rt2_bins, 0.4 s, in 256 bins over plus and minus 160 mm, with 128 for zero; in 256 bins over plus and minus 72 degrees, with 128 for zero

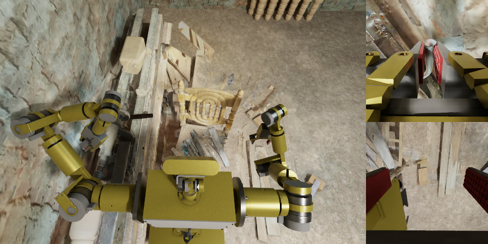R 409 -436 288, -1 -2 -100, -2 -100 2, 83. L 239 492 545, 0 57 -82, 55 69 47, 11. Camera -151 12 1445, 52 2 -86, 3 -100 -1

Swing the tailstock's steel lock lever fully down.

0 128 128 128 128 128 128 0 110 136 105 127 117 155 237
